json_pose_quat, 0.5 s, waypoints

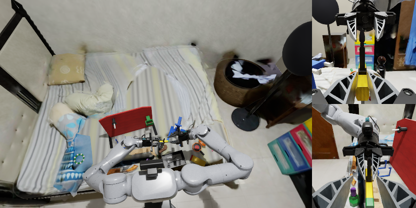R 302 -132 405, 2 93 -36, 100 -3 -2, 32. L 310 -83 355, 0 -99 -11, -100 0 0, 14. Camera -106 -20 1524, 55 -4 -84, -10 -99 -2
{"right": {"position": [0.302, -0.132, 0.405], "rotation": [0.399, -0.594, -0.572, -0.401], "gripper": 0.032}, "left": {"position": [0.310, -0.083, 0.355], "rotation": [0.473, 0.525, -0.527, 0.472], "gripper": 0.014}}

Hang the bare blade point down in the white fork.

{"right": {"position": [0.309, -0.129, 0.409], "rotation": [0.399, -0.583, -0.584, -0.400]}, "left": {"gripper": 0.000}}
